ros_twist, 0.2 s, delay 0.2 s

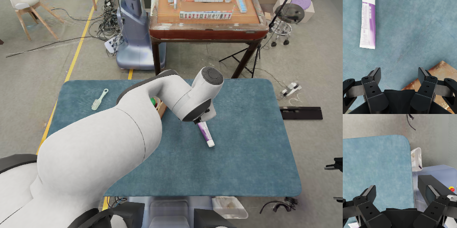R 285 -536 300, -4 2 -100, -100 2 4, 85. L 543 -55 178, 4 11 -99, -53 84 7, 65. Camera 246 3 852, 40 4 -92, 9 -100 0

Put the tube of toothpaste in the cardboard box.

right_twist: {linear: {x: 0.000, y: 0.000, z: 0.000}, angular: {x: 0.00, y: 0.00, z: 0.00}}
right_gripper: {position: 0.085}
left_twist: {linear: {x: -0.035, y: -0.109, z: -0.054}, angular: {x: -0.06, y: 0.03, z: -0.15}}
left_gripper: {position: 0.065}
